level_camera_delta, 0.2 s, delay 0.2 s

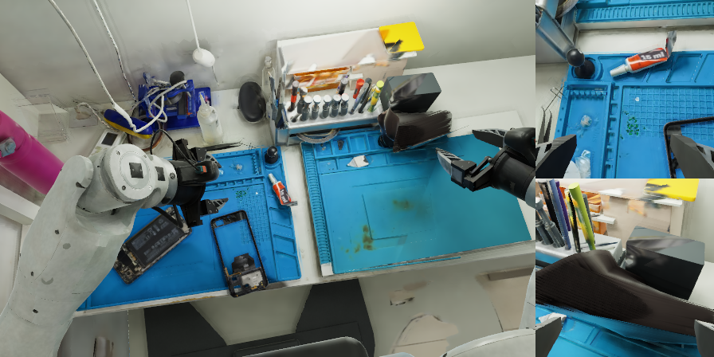R 349 648 317, -41 57 71, 87 2 49, 80. L -94 699 265, 48 83 29, 20 22 -96, 59. Camera 834, 0 93 37, 100 0 0

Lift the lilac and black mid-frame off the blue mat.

L537512500498532514484
